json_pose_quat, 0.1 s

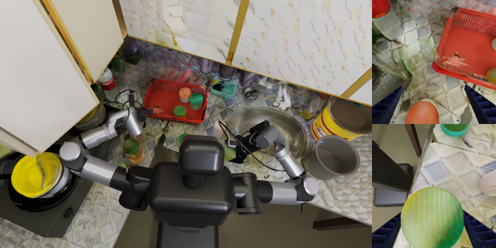R 255 -214 103, 0 52 -86, 100 -1 -1, 90. L 433 306 207, 67 13 -73, 20 -98 0, 102. Camera -193 20 1269, 47 1 -88, 5 -100 1
{"right": {"position": [0.255, -0.214, 0.103], "rotation": [0.192, -0.686, -0.677, -0.188], "gripper": 0.090}, "left": {"position": [0.433, 0.306, 0.207], "rotation": [0.036, -0.926, -0.094, -0.365], "gripper": 0.102}}

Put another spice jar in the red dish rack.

{"right": {"position": [0.253, -0.202, 0.112], "rotation": [0.192, -0.684, -0.679, -0.185], "gripper": 0.049}, "left": {"position": [0.433, 0.307, 0.208], "gripper": 0.103}}
